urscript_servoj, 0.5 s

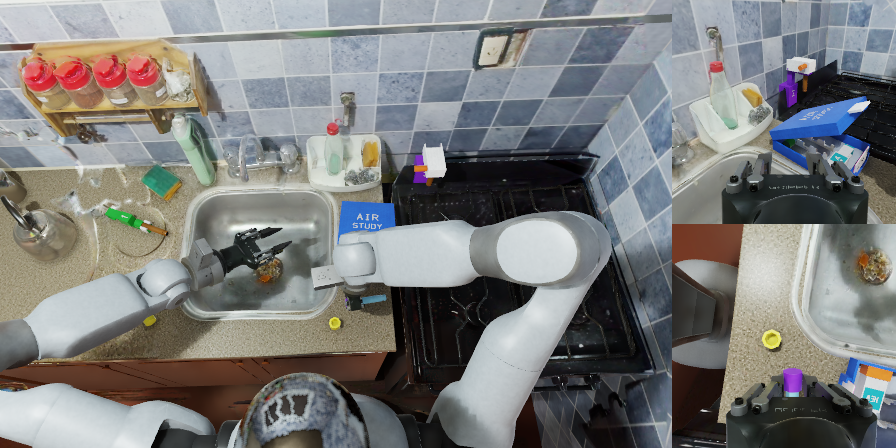R joints -110 -74 72 121 85 -38 -26, 317 -61 81, 0 6 -100, 99 15 1, 22. L joints 104 29 -39 -123 -91 -12 8, 464 91 166, 52 -75 -41, -82 -57 0, 42. Camera 21 -42 1143, 43 1 -90, -3 -100 -2
servoj([-1.9254, -1.2841, 1.2535, 2.1071, 1.4852, -0.6580, -0.4597]) # right
rq_move(200) # right
servoj([1.8107, 0.5034, -0.6749, -2.1526, -1.5802, -0.2127, 0.1329]) # left
rq_move(150) # left

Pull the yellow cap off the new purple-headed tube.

servoj([-1.9582, -1.4717, 1.1749, 2.0551, 1.5467, -0.6029, -0.3886]) # right
rq_move(255) # right
